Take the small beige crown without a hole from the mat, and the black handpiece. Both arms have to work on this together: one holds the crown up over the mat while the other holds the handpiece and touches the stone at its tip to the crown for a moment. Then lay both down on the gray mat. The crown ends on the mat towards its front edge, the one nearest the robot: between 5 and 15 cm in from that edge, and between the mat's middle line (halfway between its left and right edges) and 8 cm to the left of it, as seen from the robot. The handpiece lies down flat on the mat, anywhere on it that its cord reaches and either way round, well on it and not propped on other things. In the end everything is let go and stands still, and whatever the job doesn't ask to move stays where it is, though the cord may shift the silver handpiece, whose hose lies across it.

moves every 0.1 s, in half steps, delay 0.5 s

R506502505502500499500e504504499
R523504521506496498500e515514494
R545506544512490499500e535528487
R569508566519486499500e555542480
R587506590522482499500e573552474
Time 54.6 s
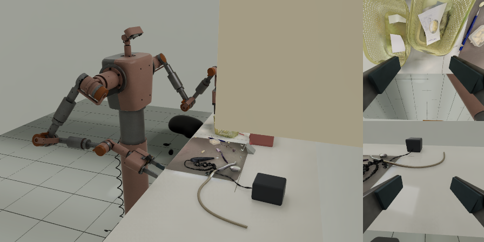C520 R473695592588536468466499406078e327669634 L562680781502600501465502406078e515668805

R599502611523478501500e591556468
R606496630524472502500e607556460
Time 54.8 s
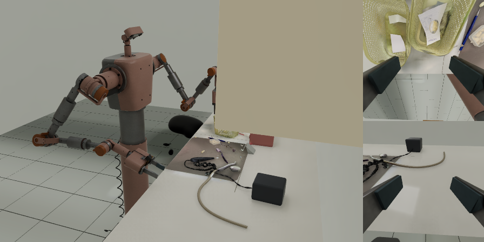C520 R475695594588537469467501406078e329670634 L562680781502600501465502406078e515668805

R607492645524468505500e623552454
R600488652519464509500e635546450
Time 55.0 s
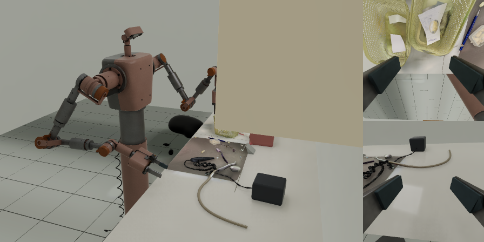C520 R481697600589538476471507405078e334674632 L562680781502600501465502406078e515668805

R589484653511460512500e644534446
R574484647504460515500e652522442
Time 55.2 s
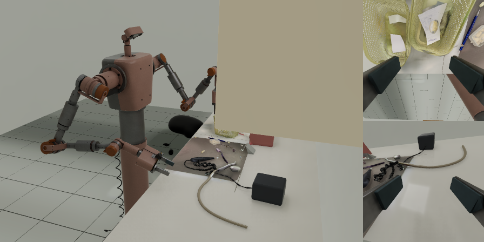C520 R491698611590541486478516404078e342679629 L562680781502600501465502406078e515668805

R559490633496462515500e655506440
R545498614489464518500e654492438
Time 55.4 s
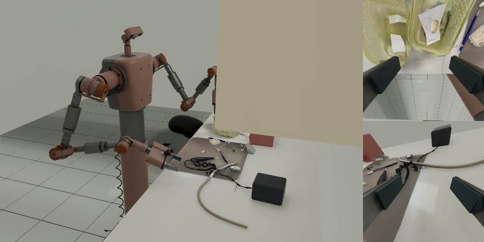C520 R501698626590543500488525404078e354685624 L562680781502600501465502406078e515668805

R530506587481468521500e650476441
R521508559475472521500e642464442
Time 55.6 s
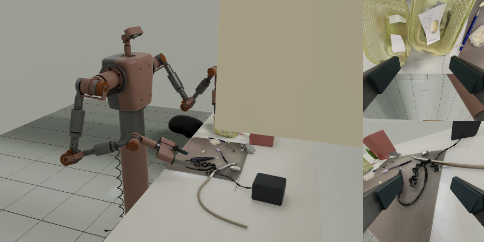C520 R510697641587547515500530405078e368688619 L562680781502600501465502406078e515668805

R517512532473478520500e630454446
R515514506469484518500e617448450
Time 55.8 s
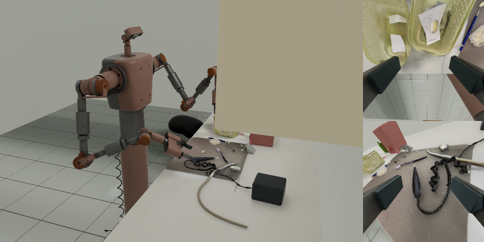C520 R516696656581552526511531405078e384689613 L562680781502600501465502406078e515668805

R514512485469488515500e602444457
R513508473472492513500e584446462
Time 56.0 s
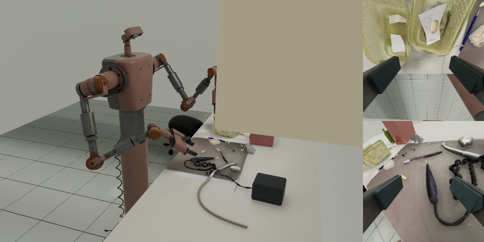C520 R519697665573561532519527406078e399688607 L562680781502600501465502406078e515668805

R510504470476496511500e567454473
R510502473480498507500e549464481
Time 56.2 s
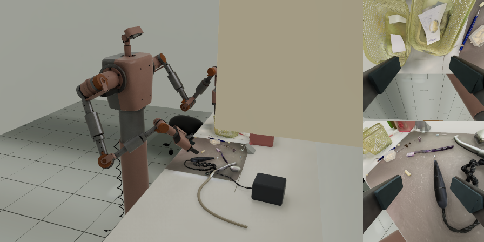C520 R520699669565569532525520405078e412683602 L562680781502600501465502406078e515668805

R507500482488500504500e529478489
R504500492e511490494
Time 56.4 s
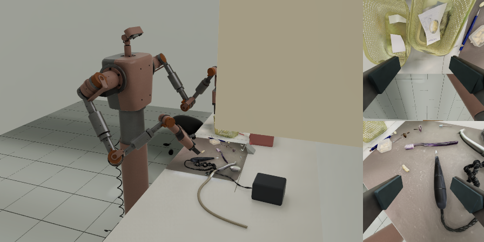C520 R521700669559576527528512405078e423678598 L562680781502600501465502406078e515668805

hold
hold
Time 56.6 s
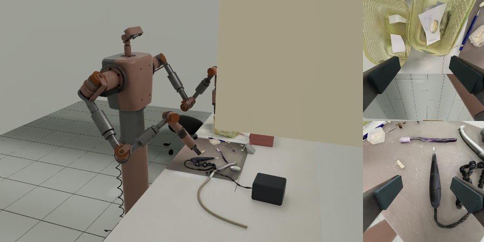C520 R522701666555581521529505404078e429674595 L562680781502600501465502406078e515668805

hold
hold
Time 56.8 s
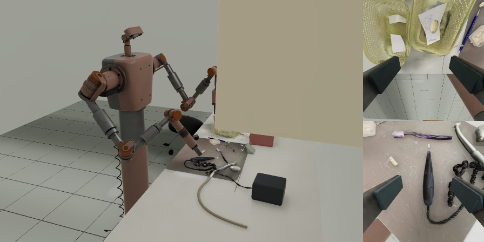C520 R523701663554583517529501404078e433671593 L562680781502600501465502406078e515668805

L504502489500504500500e503498498
L519506461498512501500e510490490
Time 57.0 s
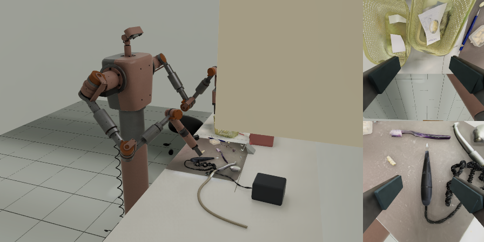C520 R523701663554583516529500404078e434671593 L562680781502600501465502406078e515668805

L531514425498524501500e520480480
L540522393498534501500e526472471
L541530370498540501500e531464465
L536536361498542501500e535458459
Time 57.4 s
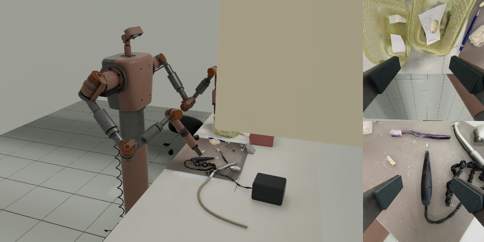C520 R523701663554583516529500404078e434671593 L562680781502600501464502407078e516668804

L530540363500540503500e535454459
L524544375501536502500e533452461
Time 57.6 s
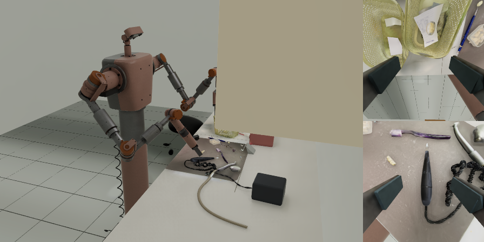C520 R523701663554583516529500404078e434671593 L565682774501600501457501410078e517667803

L519544394503532500500e528454464
L514540418503526500500e522460469
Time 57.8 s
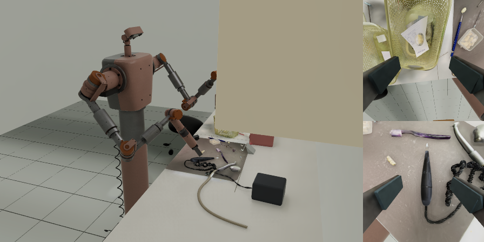C520 R523701663554583516529500404078e434671593 L570686761501600500445500417078e520663799

L512528442502518499500e517468475
L506518468502510499500e509482486
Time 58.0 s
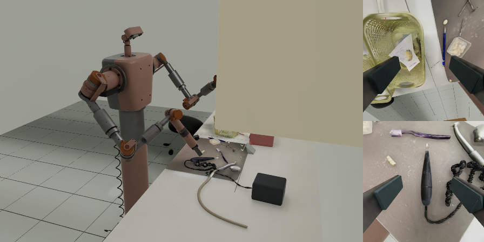C520 R523701663554583516529500404078e434671593 L573690746500600499433499426078e523659795

L503508488e504492495
hold
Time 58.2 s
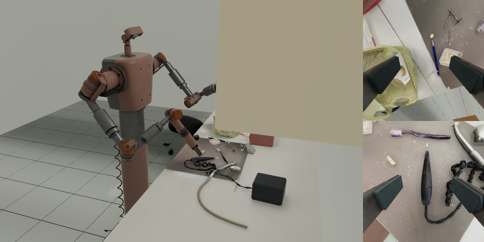C520 R523701663554583516529500404078e434671593 L575695735499600499424499435078e526654792

hold
hold
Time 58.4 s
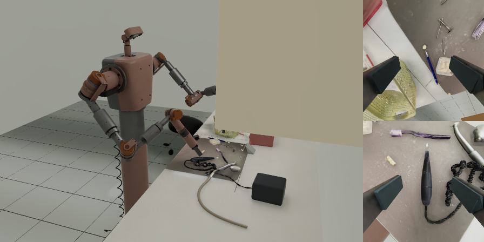C520 R523701663554583516529500404078e434671593 L576698729500600500420500440078e528651789

hold
R502508499498500507491 L500510500500500500490
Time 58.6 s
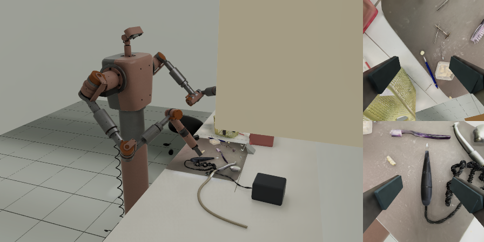C520 R523701663554583516529500404078e434671593 L576699727500600500419500441078e529650788

R503514498494498515491 L501518502500500500490
R506518498494498519488 L501524502500500500486
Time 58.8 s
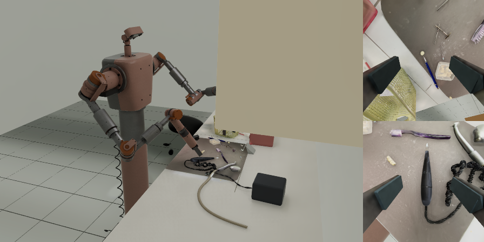C520 R523701663554583516529500404078e434671593 L577699727500600501419500441078e529650788

R507518500494500519490 L503526500500500500488
R507518500494500519487 L502526503500500500485e505498514
R506518501494500519490 L502526503500500500488e506498515
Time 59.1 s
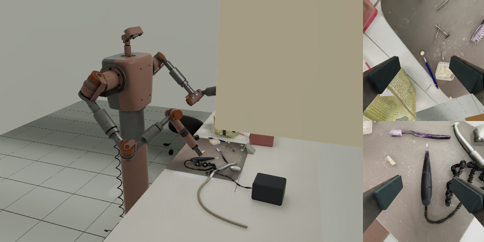C520 R523702663552584516528500404073e435670594 L577699727500600500419500442073e529650788

R504518499495500514492 L504526505502500499484
R503518500497500510494 L502524503500500500487
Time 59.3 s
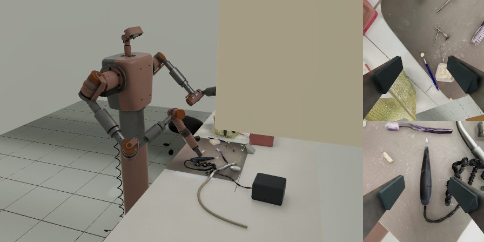C520 R524704663546588514529500404065e438669595 L577700726500600499419500442064e529650788

R503520500e499510518 L501524502500500500485
R503520500e491514514 L502526503500498500488
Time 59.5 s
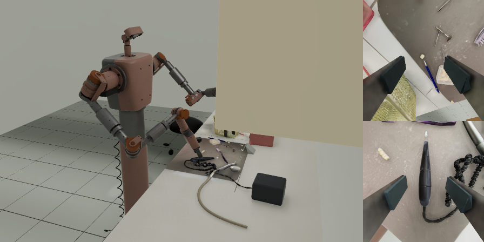C520 R524706662540591512529500404056e442667597 L578703726501600499419500442054e529650789

R498520501 L502526503501500502493
R498520501 L501526502e505496506
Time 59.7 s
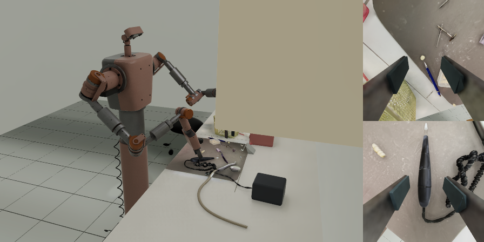C520 R525708662535593511529500404051e444666599 L578705726501600500418500442043e529651790

R500516500 L500522500e504496509
R500512500 L501518502
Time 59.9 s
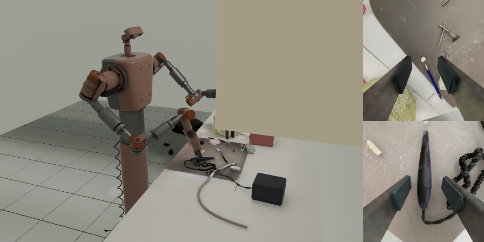C520 R525709662533594510530500404049e445666601 L578708727501600499419500442033e529651790

R500510500 L501514502
R500510500 L498514501
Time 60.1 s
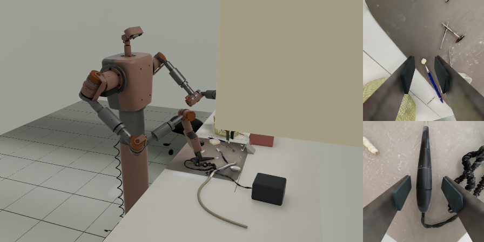C520 R525711662533594510529500404049e444667601 L578711727500600500419500442028e529652791

R500506500 L498508501
hold
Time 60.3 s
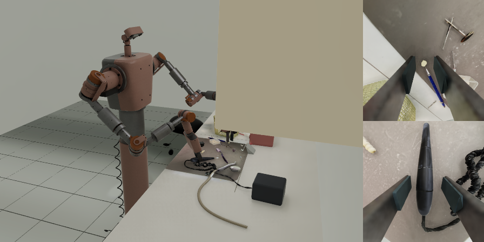C520 R525713663533594510529500404049e443668602 L578714727499600500418499442028e529652791

R500500500500500500460 L500500500500498500473
R500500500500500500460 L500500500500498500473
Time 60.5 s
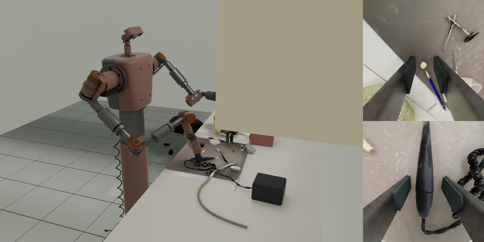C520 R525714663533594510529500404049e443668602 L578715727500600500418500442027e529652791

R500500500500500500470 L500500500500500500492
R500500500500500500473 L500502500500500500493
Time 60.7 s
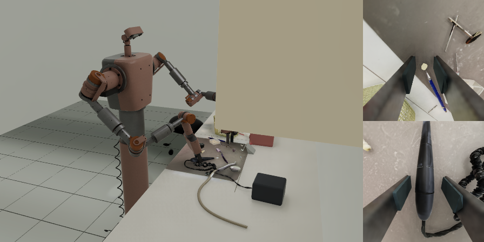C520 R525714663533594510529500404049e443668602 L578715727500600500418500442027e529652791

R500500500500500500473 L500500500500500500493
R500500500500500500473 L500500500500500500493
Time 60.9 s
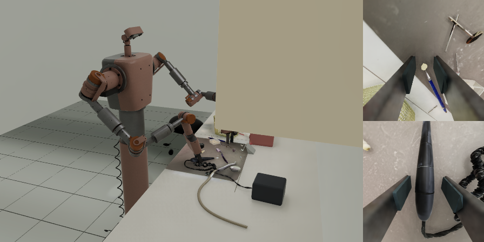C520 R525715663533594510529500404030e443668602 L578715727500600500419500442009e529652791

R500496500 L500496500
R500490500 L500490500
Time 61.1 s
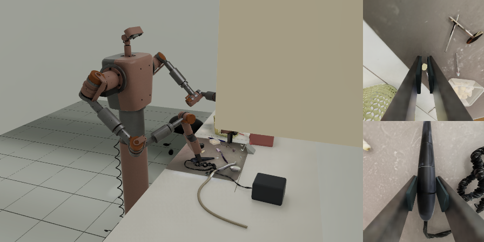C520 R525715663533594510529500404028e443668602 L578715727500600500419500442008e529652791

R500480500502500496490 L500484500
R500474500501500492490 L500482500e512488509
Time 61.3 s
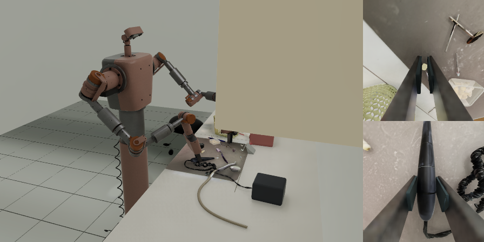C520 R525715663533594510529500404028e443668602 L578715727500600500419500442008e529652791

R501472502503500488490 L502478499e513486510
R501472502503500488490 L504476502
R503472500504500489490 L501476502
R504476502504500489490 L500478500
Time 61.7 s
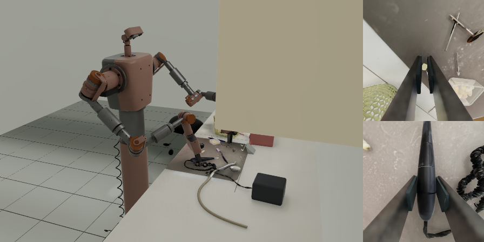C520 R525714663533594510530500404028e443668601 L578715727500600500419500442008e529652792

R508480501502500493490 L502478499
R512480503 L502476499
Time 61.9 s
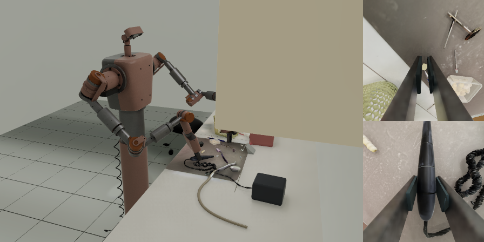C520 R525710663537592511530500405028e442668600 L578713727499600500419500442008e530651792

R512482503 L500476500
R512482503 L500476500
